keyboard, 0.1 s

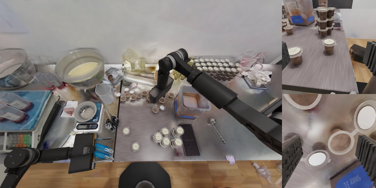R 120 566 311, 10 99 4, 72 -10 69, 59. L -146 542 37, 98 18 11, 12 0 -99, 80. Camera 631, 1 85 52, 100 -1 0

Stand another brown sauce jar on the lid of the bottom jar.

R> d4 f1 w1 e2
